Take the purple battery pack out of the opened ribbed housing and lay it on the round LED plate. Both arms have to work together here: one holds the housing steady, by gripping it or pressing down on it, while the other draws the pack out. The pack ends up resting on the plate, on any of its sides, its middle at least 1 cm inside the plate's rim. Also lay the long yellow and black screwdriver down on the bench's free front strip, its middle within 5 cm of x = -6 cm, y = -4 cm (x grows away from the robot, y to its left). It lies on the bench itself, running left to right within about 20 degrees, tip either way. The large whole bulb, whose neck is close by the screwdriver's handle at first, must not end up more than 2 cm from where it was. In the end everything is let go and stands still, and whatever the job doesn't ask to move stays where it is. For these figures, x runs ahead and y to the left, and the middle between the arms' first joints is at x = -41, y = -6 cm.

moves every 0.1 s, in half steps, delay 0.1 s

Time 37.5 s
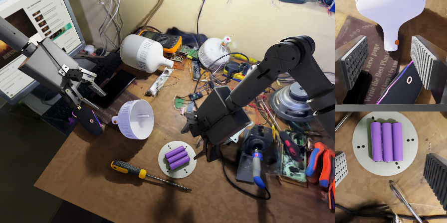C559 R514633300466594494461492592073e591575255 L448625332554583487475501403046e369599296

hold
hold
hold
hold
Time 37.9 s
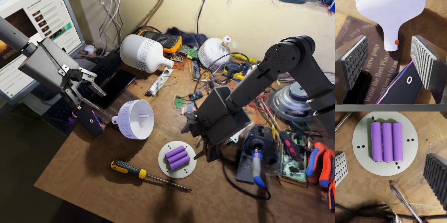C559 R514633300466594494461492592073e591575255 L448625332554583487475501403046e369599296

done
